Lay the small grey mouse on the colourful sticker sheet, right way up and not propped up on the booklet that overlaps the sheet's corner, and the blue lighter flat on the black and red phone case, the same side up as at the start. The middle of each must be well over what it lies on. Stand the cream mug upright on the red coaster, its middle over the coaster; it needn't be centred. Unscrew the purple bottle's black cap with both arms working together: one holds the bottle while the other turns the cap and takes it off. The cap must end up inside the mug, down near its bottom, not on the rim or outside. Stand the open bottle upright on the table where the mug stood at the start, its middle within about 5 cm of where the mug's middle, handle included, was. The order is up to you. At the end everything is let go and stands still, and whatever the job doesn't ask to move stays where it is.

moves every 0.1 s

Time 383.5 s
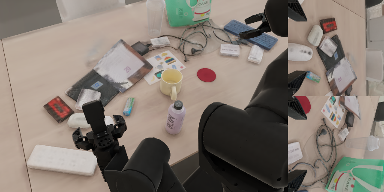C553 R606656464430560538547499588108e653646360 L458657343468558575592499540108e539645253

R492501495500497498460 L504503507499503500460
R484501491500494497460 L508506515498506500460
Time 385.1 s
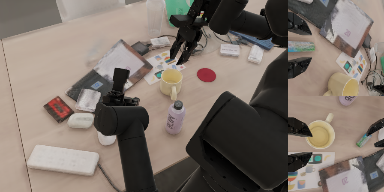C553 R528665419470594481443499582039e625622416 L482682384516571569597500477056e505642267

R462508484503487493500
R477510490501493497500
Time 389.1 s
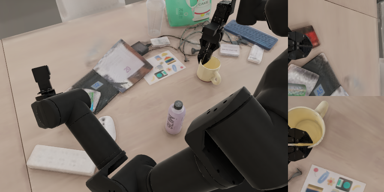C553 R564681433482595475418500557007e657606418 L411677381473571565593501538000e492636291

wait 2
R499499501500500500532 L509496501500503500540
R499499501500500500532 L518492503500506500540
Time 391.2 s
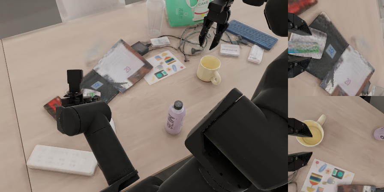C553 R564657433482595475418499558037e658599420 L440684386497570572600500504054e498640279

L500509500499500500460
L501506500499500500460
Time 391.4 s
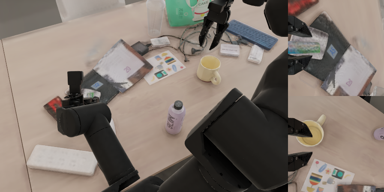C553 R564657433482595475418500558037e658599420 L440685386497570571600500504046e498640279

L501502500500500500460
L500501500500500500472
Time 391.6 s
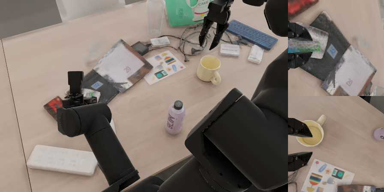C553 R564657433482595475418500558037e658599420 L440685386497570571600500504028e498640279

L500491500499499500473
L499481500499498500473
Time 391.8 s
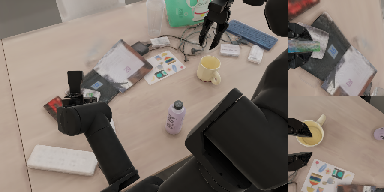C553 R564657433482595475418500558037e658599420 L440684385497571570600499505028e497640280

L482471499498493500490
L464470496497488500490
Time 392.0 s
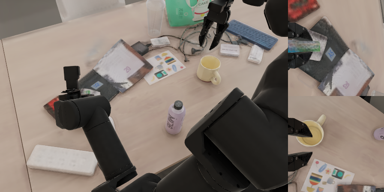C553 R564657433482595475418499558037e658599420 L436679385493572569599499511028e495638282

L447478496496485500490
L438491494496483499490
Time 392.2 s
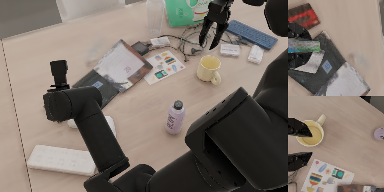C553 R564657433482595475418499558037e658599420 L428675384487574566598499519028e492636285

L438505493495482499490
L441511494495483499490
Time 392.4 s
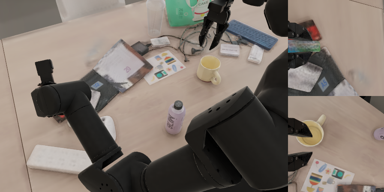C553 R564657433482595475418499558037e658599420 L412677382478577560594500535028e488632293

L464522497497489499490
L484530500499494499490
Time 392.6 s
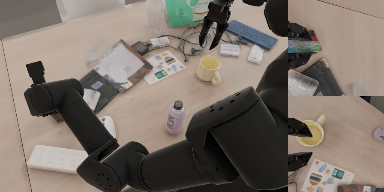C553 R564657433482595475418499558037e658599420 L406682381474578557591501541028e487630298

L498528500
L500518499
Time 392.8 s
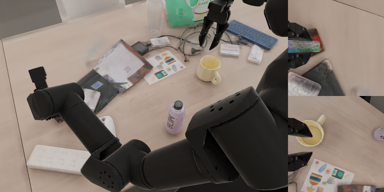C553 R564657433482595475418499558037e658599420 L406687381474578556591500542028e488631299

L499507500
L500504500
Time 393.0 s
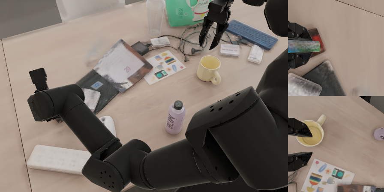C553 R564657433482595475418499558037e658599420 L406688381474578556591500542028e488631299

hold
hold
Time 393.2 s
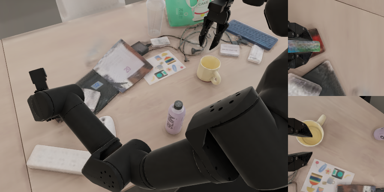C553 R564657433482595475418499558037e658599420 L405688381474578556591500542028e488631299

hold
L501500500500500500529
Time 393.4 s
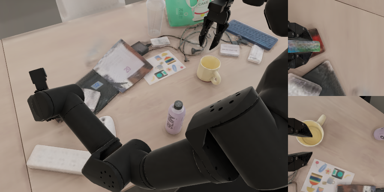C553 R564657433482595475418499558037e658599420 L405688381474578556591500542028e488631299

L501500500500500500529
L502489499500500500525
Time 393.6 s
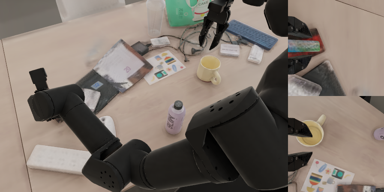C553 R564657433482595475418499558037e658599420 L406687381474578556591500542049e488631299

L504479498500501500511
L523475490499514501500
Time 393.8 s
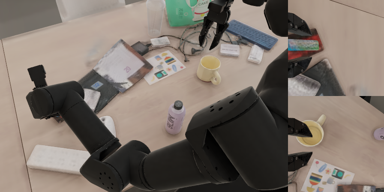C553 R564657433482595475418499558037e658599420 L406684381474578557591499542054e487631298

L543479481497526501500
L553496472495531501540
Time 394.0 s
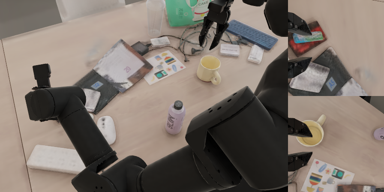C553 R564657433482595475418499558037e658599420 L417678377488579560598500520059e486630286

L557507472496532500540
L546512476496524499540
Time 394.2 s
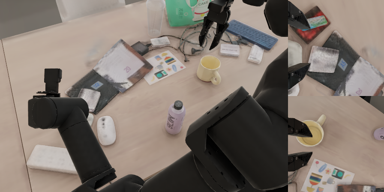C553 R564657433482595475418499558037e658599420 L428680372501580559600500499088e485629276

L532509482497515500524
L517504492499508500512
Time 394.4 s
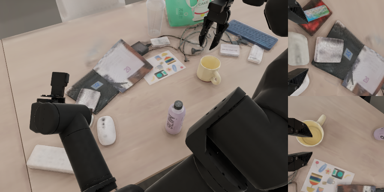C553 R564657433482595475418499558037e658599420 L433681369506581558600500490103e486629272

L507502496499503500505
hold
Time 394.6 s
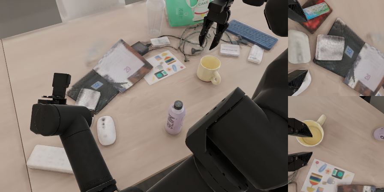C553 R564657433482595475418499558037e658599420 L434681369506581558599500489106e486629271

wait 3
L501509500500499500500
L501517501500498500500
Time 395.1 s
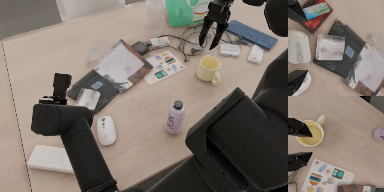C553 R564657433482595475418499558037e658599420 L434683369506582558599500490106e486629271

L502526500
L500528500500498500500
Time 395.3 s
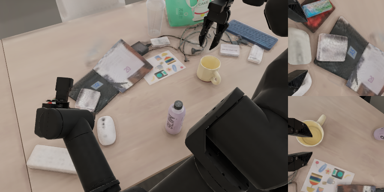C553 R564657433482595475418499558037e658599420 L434688369505581558600501491106e488631272

L501525499
L502518499
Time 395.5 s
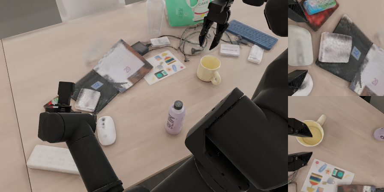C553 R564657433482595475418499558037e658599420 L434692369505581558600500492106e489632272

L500509499500500500460
L500504500500500500460
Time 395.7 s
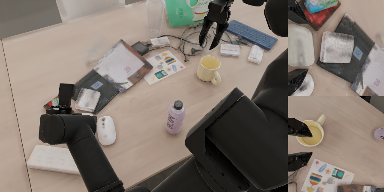C553 R564657433482595475418500558037e658599420 L434694369505581558600500492096e490633272

L500502501500500500460
L500502500500500500460
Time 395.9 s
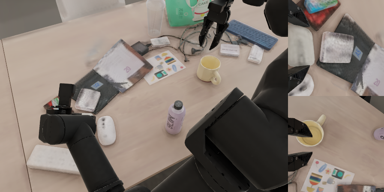C553 R564657433482595475418499558037e658599420 L434694369505581558600500492090e490633272

L500494500500500500460
L500487500500500500460
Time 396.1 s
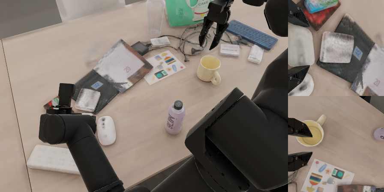C553 R564657433482595475418499558037e658599420 L434693369505582558600500492090e489632272

L502468503500503500490
L503453505500506500490
